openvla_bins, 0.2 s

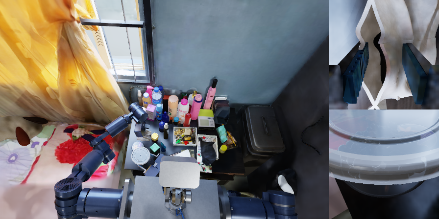R -125 316 1220, -72 -22 65, 60 -66 45, 91. L -144 164 1378, 12 57 81, -6 82 -56, 28. Camera 1265, 1 -56 -83

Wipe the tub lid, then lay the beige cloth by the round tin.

128 128 128 128 128 128 141 128 128 128 128 128 128 0
